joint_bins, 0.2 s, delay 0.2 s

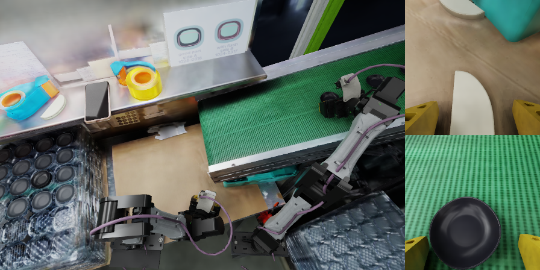R joints -41 117 134 -66 -36 -48, 436 -480 321, 79 9 -61, 27 -94 20, 78. L joints -84 93 27 5 -47 -53, 150 -32 16, 76 -24 -61, -31 -95 -1, 65. Camera -90 -33 927, 52 3 -85, 3 -100 -2

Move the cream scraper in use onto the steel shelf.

128 126 121 133 128 128 210 128 128 128 129 128 127 172
